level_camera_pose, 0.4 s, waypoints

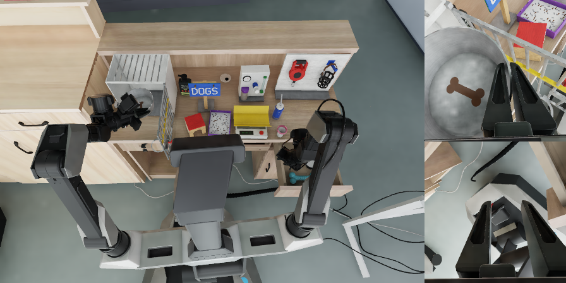R 284 935 388, -16 95 28, 77 29 -56, 27. L -258 732 510, 63 45 64, 60 25 -76, 5. Camera 997, -1 89 46, 100 2 0
R571734347484595528577529444027 L435683378563545564560525424005

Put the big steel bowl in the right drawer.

R565729347479593530585533458026 L443675370563544563559526423000
